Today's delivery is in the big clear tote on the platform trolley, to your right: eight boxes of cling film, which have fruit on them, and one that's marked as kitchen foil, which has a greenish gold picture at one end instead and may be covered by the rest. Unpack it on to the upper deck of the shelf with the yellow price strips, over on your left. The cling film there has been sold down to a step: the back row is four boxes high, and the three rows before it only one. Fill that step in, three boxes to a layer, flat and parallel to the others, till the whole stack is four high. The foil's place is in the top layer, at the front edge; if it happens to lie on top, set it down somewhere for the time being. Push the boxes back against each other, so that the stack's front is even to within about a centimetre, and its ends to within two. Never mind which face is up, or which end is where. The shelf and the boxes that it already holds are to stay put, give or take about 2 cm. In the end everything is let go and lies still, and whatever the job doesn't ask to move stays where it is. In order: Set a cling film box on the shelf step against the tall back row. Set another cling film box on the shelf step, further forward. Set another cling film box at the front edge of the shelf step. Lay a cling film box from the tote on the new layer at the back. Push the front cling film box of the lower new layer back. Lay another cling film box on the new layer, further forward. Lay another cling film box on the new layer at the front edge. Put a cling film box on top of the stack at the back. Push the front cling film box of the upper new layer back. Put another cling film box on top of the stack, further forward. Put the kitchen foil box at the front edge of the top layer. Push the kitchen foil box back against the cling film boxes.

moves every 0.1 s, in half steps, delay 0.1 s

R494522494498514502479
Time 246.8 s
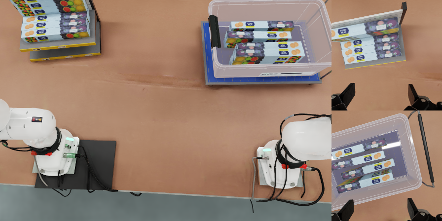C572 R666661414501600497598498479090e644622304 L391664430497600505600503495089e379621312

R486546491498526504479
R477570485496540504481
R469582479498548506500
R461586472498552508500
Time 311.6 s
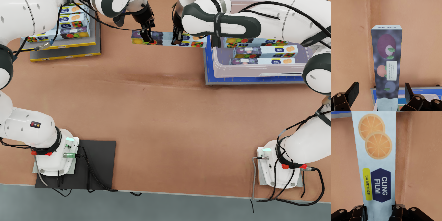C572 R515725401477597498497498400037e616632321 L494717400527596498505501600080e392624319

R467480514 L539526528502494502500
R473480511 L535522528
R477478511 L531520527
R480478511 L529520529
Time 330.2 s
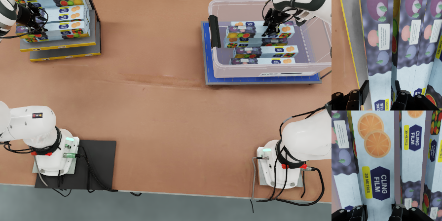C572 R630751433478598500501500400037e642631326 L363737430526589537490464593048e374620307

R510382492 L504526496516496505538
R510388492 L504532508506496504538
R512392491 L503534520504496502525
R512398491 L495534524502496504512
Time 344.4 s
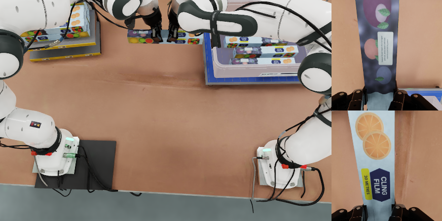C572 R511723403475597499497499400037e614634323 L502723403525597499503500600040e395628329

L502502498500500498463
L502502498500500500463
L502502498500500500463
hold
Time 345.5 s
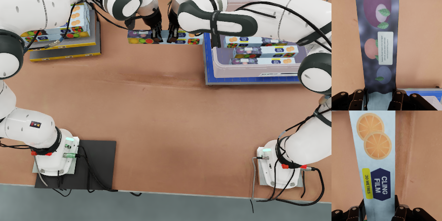C572 R511723403475597500497499400053e614634323 L502724403525597499503500600037e395628329

R500502500500500500519 L504492504
R500504500500500500507 L504490504
R500506500 L504490504
R500506500 L504490502
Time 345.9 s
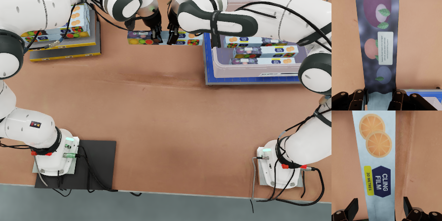C572 R510722403475597500497499400078e614634323 L501725403525597499503500600037e395628329

R500506500 L504492502
R500506500 L502494500
R500504500
R500504500
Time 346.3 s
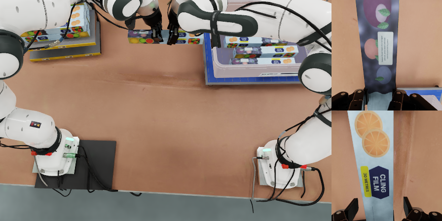C572 R511722403475597500497499400078e614634323 L502724403526597500503499600037e395628329

hold
R520484501 L476500505
R540464502 L453500512502498500490
R566452505500500500491 L427500520504496502490
R588444504500500500491 L405502525506498502490
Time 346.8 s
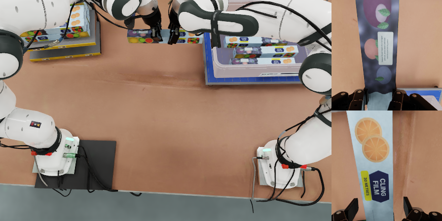C572 R511722403475597500497499400078e615634322 L501723404526597500502500600037e395628329

R602444501498500498492 L393502525508498502490
R608462505 L391502525510498500490
R607480511 L391502525510498500490
R603496515498498498500 L393504523510498500490
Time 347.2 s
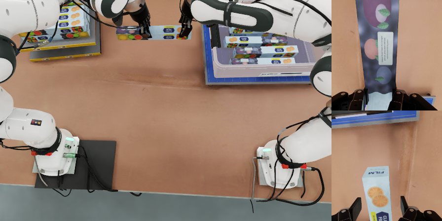C572 R525715407475597501497501400069e620629317 L487723409525597502499498600037e391625323

R576502508 L419504516508500500490
R573504511 L421504516510500500490
R573502513 L419504518510500500490
R583502518 L409504522510500500490
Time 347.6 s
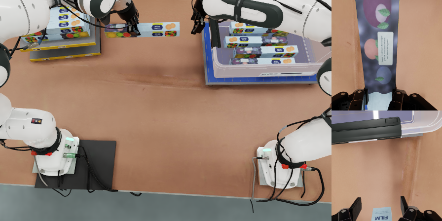C572 R537716411477597501497501400069e624627315 L475723412524597506497495600037e389623317

R569498513 L423504518508500500490
R573498515498498500500 L419504520508500500490
R575498514 L419502520510500500490
R581498518500496500500 L411504522510500500490
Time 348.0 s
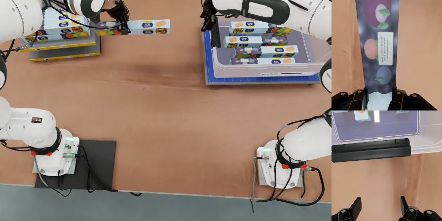C572 R548717416477597502497501400069e626627315 L465723415523597509496492600037e388622312

R567496511 L425504518508500500490
R569496513 L421504518508500500490
R571498515 L419502518510500500490
R581498518 L409502522510500500490
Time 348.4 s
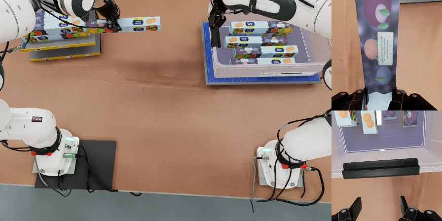C572 R559718421478598502498502400069e628626315 L454723418523597512494489599037e387621309

R565498511 L425502516508500500490
R569498513 L423502516508500500490
R571498513 L421502518510500500490
R579498518498496502500 L411504520510500500490
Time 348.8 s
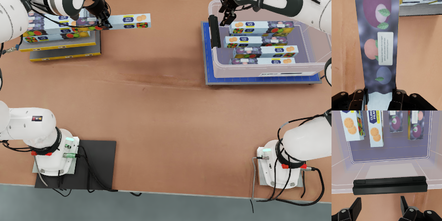C572 R570720426478598503498502400069e630626315 L443723422522596515492487599037e385621306

R563496511 L427504516508502500490
R565498513 L423504516508500500490
R567500515 L421504518508500500490
R575502520496498502500 L411504520510500502490
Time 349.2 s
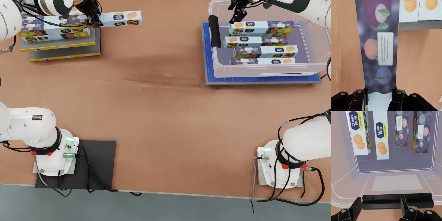C572 R581721430479598503499503400069e632626316 L432723425522596518491484598037e384620305

R559502515 L427504516508502502490
R561502521496498502500 L425504516508500500490
R561504525 L423504516510500500490
R570508533498496502500 L413506520510500500490
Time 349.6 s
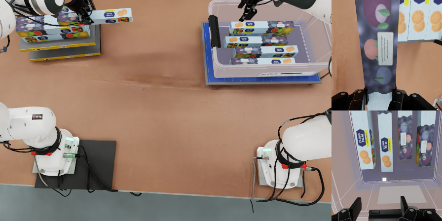C572 R593721433480598504499503400069e634626316 L422723428521596521489481598037e383620304

R553506529 L427506514508502502490
R556508533496496504500 L425506514508502502490
R558508539496496504500 L423506516508502500490
R568510545496496504500 L413508520508502500490
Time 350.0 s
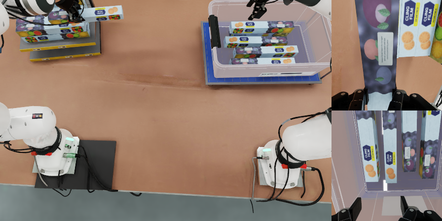C572 R604722436481598504499504400069e636627318 L411723432520595524488478597037e382620304

R554508539496496504500 L429508513506502500490
R556514539496498504500 L425510516
R558518541496496504500 L425514520
R566522543 L417516524
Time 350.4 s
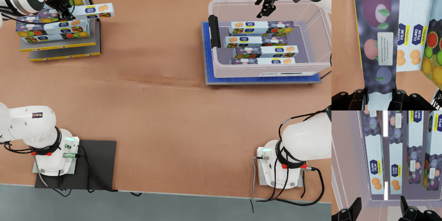C572 R614724441481598504500505400069e638628321 L400723434520595526487476596037e381620305

R550518538496496504500 L433516521
R550530536 L431520525
R548542534 L429522531
R554552533 L420524538
